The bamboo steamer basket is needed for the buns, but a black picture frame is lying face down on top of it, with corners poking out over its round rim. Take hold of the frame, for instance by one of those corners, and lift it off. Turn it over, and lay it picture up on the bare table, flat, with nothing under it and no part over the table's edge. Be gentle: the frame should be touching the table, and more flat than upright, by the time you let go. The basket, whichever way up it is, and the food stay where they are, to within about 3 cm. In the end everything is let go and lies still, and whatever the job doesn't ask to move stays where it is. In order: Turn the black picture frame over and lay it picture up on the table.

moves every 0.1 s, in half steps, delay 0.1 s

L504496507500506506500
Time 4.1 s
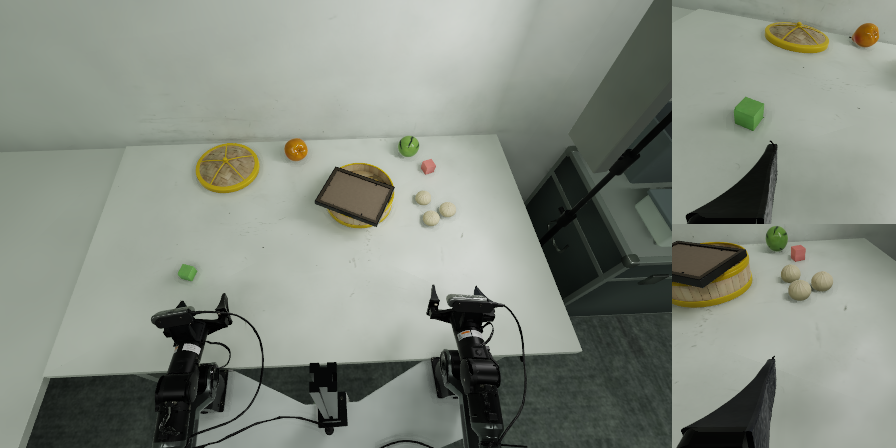C559 R570711331505538592600499495100 L415711324493537592598487513100

L509494511500510511500
L522482529502524527500
L532472545505536541500
L549456567509548559500
L559442583516556569500
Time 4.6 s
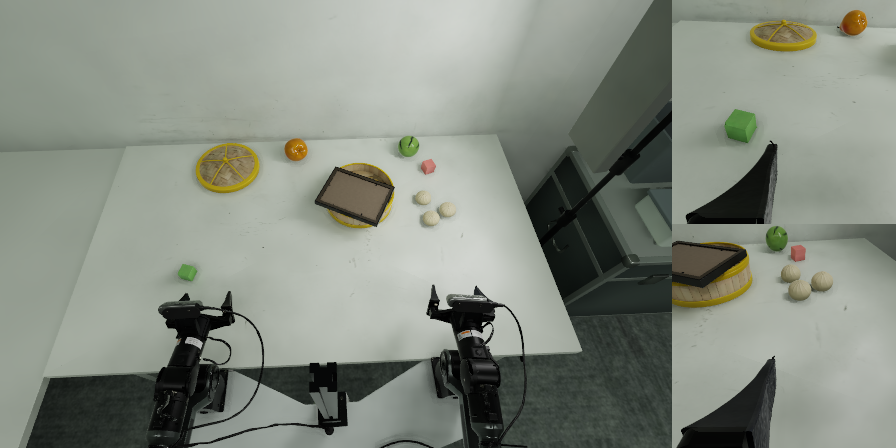C559 R570711331505538592600499495100 L419710329500539592600506497100

L571434602522560575500
L579434614525560577500
L589444623528558577500
L595454629531552577500
L595470632532544570500
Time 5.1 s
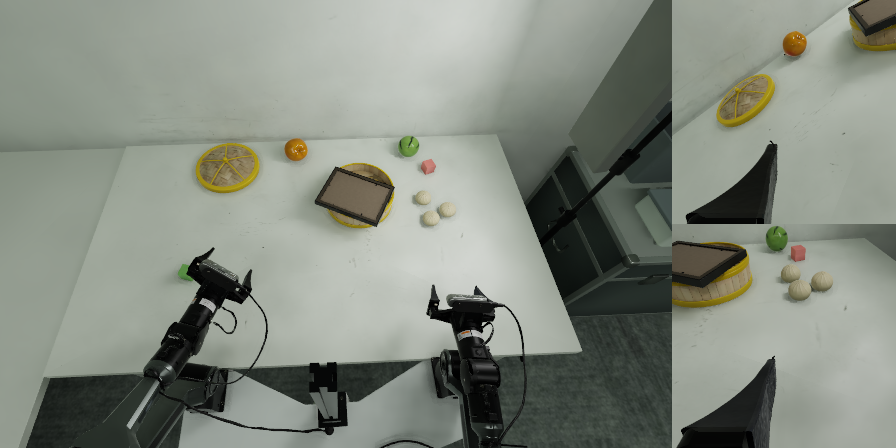C559 R570711331505538592600499495100 L437701354522533592568562461100

L596480630532540567500
L602496625532538562500
L606506620532536559500
L610518613530532555500
L614528606530530552500
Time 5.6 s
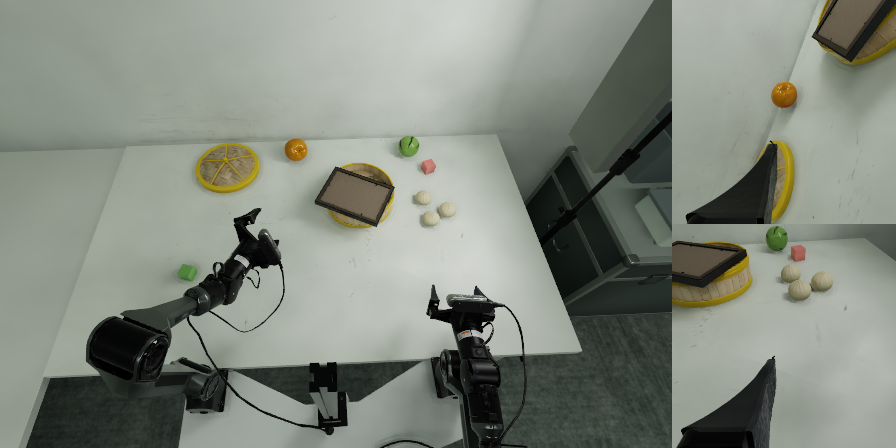C559 R570711331505538592600499495100 L455704377533530590527588461100

L607532591529526545500
L600536578526524539500
L583530561522518529500
L570526549519514524500
L548516533514510517500
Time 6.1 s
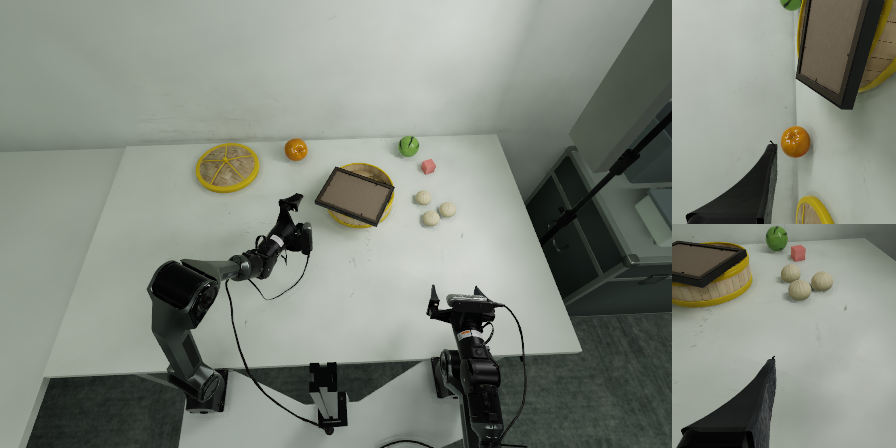C559 R570711331505538592600499495100 L475713393540527587493596473100

L536508524511506511500
L521500512507502504500
L513494507
L507494504
L507492504
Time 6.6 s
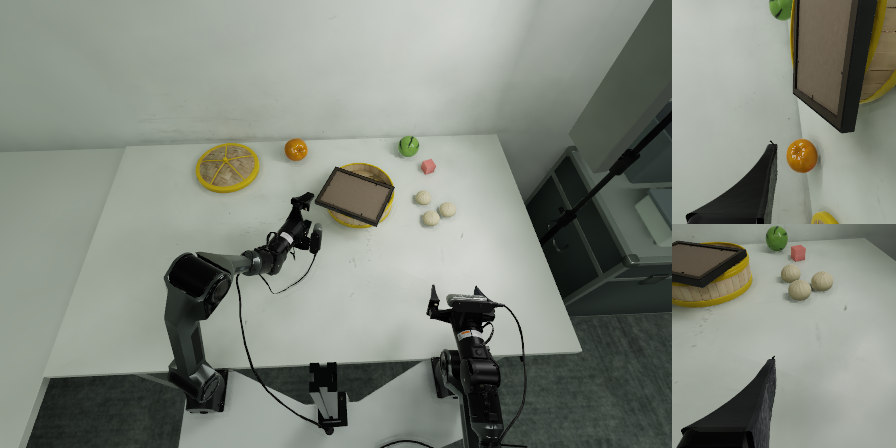C559 R570711331505538592600499495100 L478715394541527587488596476100

L507492504
L507492504
L506494503
L503498503
L501500501
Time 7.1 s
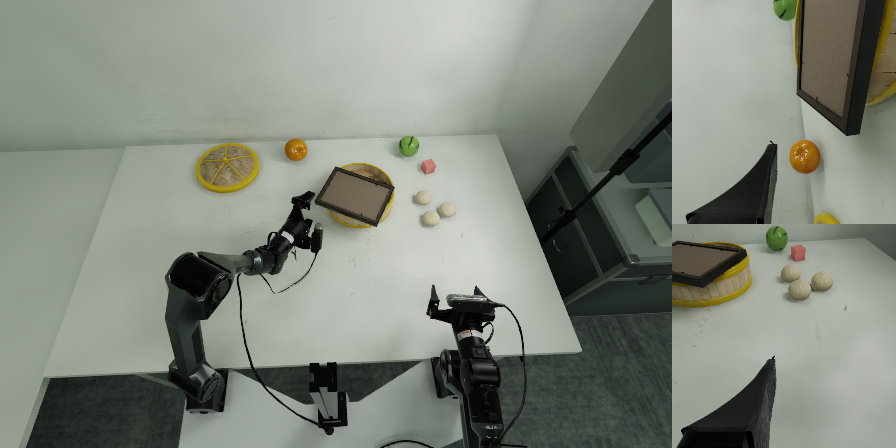C559 R570711331505538592600499495100 L478714395541525588489597477100

hold
hold
hold
L509508514501500499487
L517518528501502499487
L530530546501502499480
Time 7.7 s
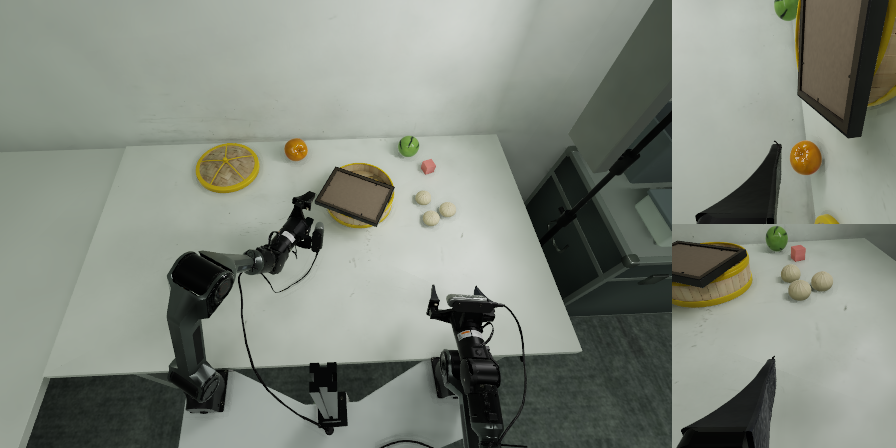C559 R570711331505538592600499495100 L480715397541525588490597478088

L536536558503502497486
L526526542501502499493
L523522536501502499486
L525518538503502500486
L522514532501502499480
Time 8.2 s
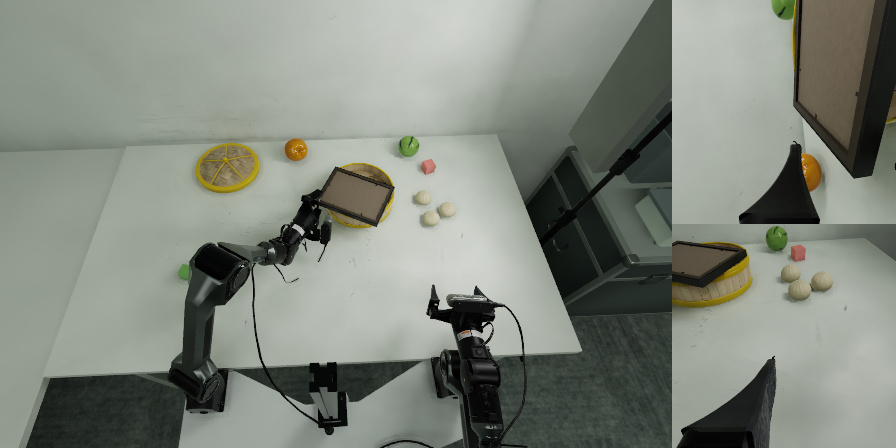C559 R570711331505538592600499495100 L485721407541522588491598480062

L516512524500502500486
L509508511499502501460
L506504503499502501460
L501504499497502503465
L501500499499502501482
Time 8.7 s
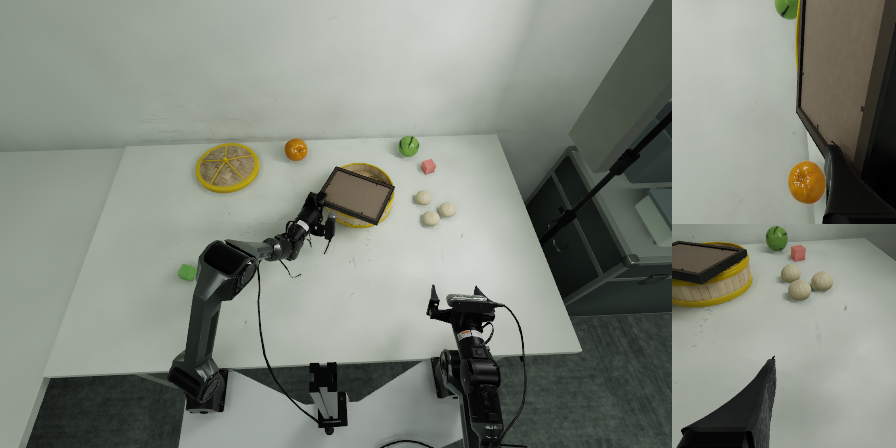C559 R570711331505538592600499495100 L487720411542518589492598483017

L500512494493502504484
L498516493492502503485
L498508493494502503485
L498502493
L498480493499502501490
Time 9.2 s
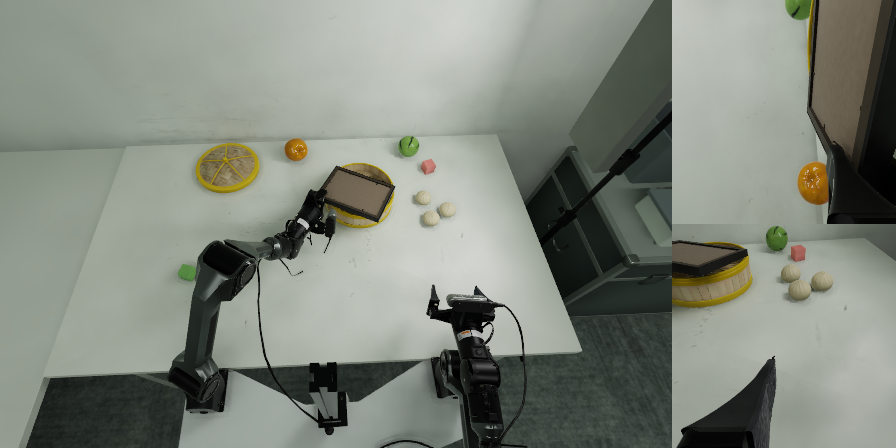C559 R570711331505538592600499495100 L487718411542517589493599485015

L498460493501502499490
L498440493506502497490
L499418496511502494490
L500410497514500491490
L500410500515500490490
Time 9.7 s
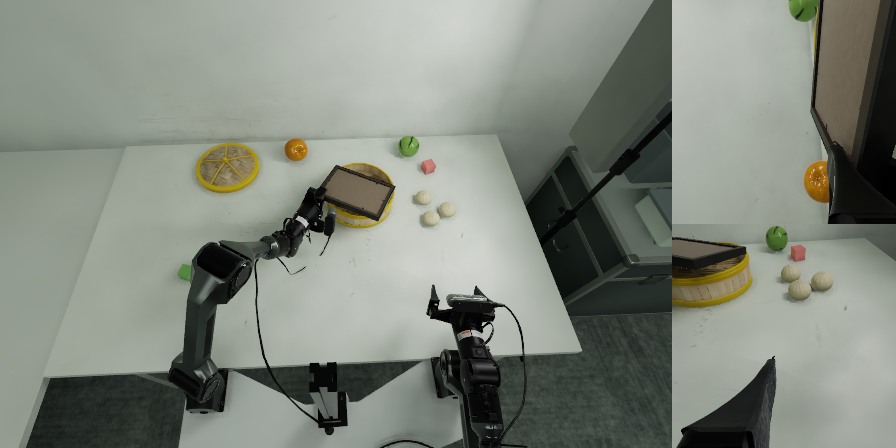C559 R570711331505538592600499495100 L487712410543517589492599486015

L500432500511500491490
L500452500507500493490
L500460500507500493490
L500462500507500493490
L500462500507500493490
